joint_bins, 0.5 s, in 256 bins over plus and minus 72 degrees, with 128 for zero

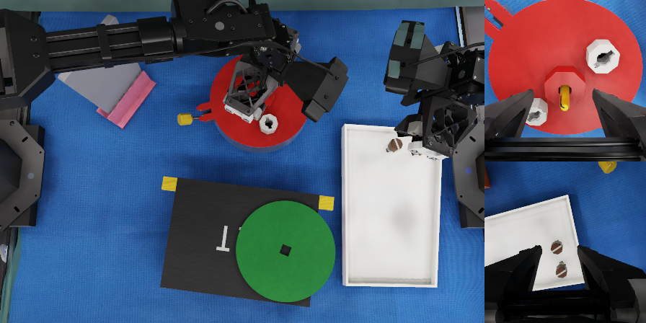R joints -15 -30 47 -1 55 -1, 66 -236 172, 8 29 -95, 96 -28 0, 37. L joints 15 30 -19 0 71 44, 128 -25 115, 0 -2 -100, -87 50 -1, 61. Camera -141 -7 792, 21 2 -98, 1 -100 -2

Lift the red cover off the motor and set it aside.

128 128 128 128 128 128 143 128 128 128 128 128 128 230
